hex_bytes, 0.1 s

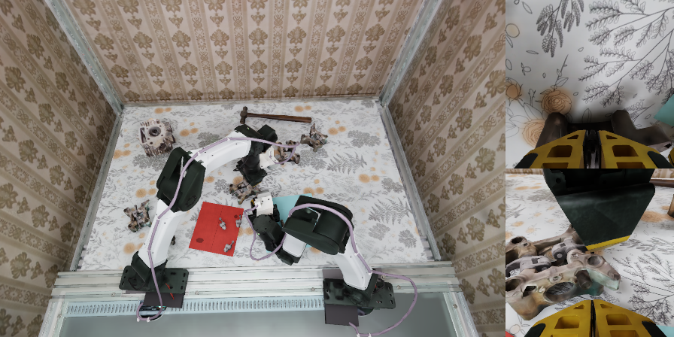R -8 909 428, -27 28 92, 96 3 27, 0. L -24 902 501, 1 100 -1, 56 -2 -83, 6. Camera 946, -2 85 52, 100 3 0

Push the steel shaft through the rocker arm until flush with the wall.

8077F981D7FE7FE7F7FFF800800800800800800FFF
